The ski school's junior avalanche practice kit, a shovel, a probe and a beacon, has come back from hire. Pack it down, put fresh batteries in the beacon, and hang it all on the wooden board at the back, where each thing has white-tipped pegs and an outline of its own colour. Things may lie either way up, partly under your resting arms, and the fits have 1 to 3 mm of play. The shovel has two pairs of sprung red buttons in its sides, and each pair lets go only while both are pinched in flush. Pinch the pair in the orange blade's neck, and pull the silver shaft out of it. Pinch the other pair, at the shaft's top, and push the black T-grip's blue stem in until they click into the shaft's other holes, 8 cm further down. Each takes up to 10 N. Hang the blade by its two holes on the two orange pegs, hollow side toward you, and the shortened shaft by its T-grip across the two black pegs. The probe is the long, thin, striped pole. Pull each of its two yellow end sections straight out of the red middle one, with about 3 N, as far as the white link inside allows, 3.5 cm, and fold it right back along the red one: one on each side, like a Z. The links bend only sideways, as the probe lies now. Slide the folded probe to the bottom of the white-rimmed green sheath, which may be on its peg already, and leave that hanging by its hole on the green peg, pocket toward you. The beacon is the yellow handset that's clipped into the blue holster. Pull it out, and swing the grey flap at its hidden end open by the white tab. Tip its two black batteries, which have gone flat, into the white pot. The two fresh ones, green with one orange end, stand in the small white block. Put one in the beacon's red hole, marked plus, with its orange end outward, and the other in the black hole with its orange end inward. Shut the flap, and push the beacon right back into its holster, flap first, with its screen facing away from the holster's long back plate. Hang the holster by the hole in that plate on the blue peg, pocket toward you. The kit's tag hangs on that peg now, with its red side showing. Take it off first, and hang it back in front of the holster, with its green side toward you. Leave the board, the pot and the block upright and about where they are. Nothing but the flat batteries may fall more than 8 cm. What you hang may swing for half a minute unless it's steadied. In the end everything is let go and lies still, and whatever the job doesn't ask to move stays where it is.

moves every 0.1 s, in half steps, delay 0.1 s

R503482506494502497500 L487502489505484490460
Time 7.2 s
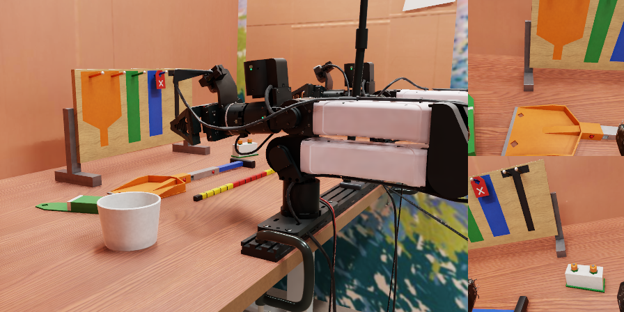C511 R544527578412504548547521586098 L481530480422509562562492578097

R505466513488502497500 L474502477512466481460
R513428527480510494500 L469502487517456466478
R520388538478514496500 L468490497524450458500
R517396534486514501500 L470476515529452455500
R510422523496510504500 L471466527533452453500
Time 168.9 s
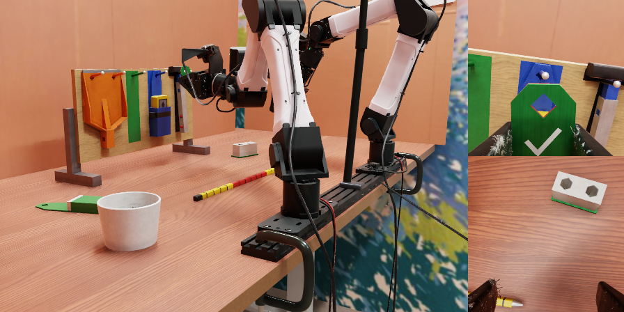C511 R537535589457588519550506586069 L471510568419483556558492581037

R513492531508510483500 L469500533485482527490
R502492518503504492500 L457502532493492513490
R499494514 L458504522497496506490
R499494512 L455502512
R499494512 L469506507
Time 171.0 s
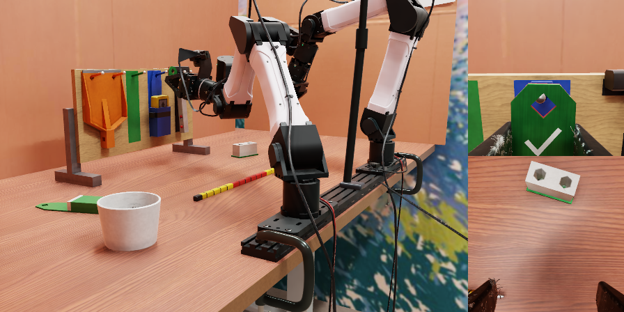C511 R538534593464591522552500585069 L459511575417476550551503586037

L496500504
hold
hold
hold
hold
L498498504
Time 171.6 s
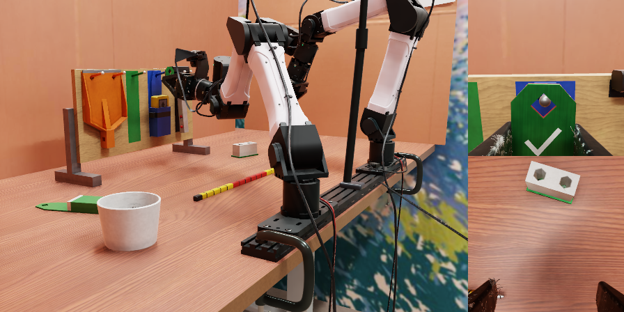C511 R538534593464591522552500585069 L458511575417476551552503586037

L495498506
L491500509
L487502509
L485502505
L483504504
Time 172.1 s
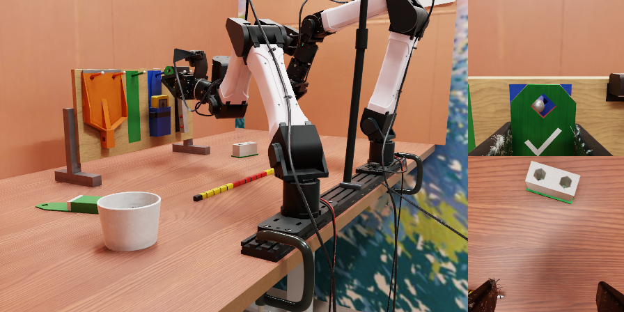C511 R538534593464591522552500585069 L458511577418475551552501585037

L500500500
L500500500
hold
hold
hold
hold
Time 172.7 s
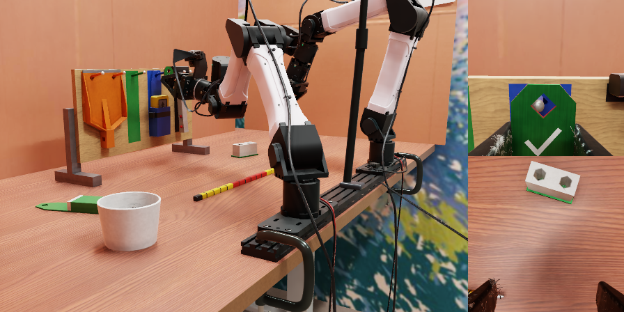C511 R538534593464591522552500585069 L457511577417475551552501585037

hold
L511498493
L519498486498498500490
L539498476
L556498465
L547484469502498500490
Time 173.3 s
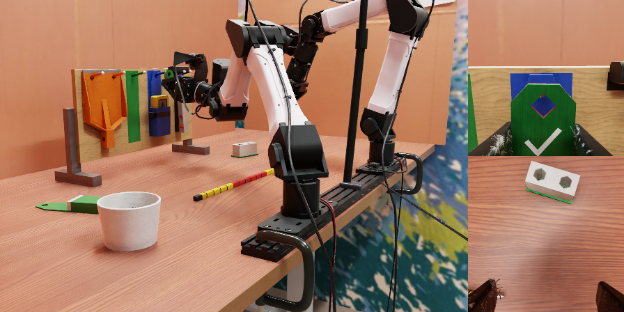C511 R538534593464591522552500585069 L460516575417478552552503585037

L532462477506500501490
L504456480508498503490
L486462483508496503490
L485466484506496501490
L489466485506496503490
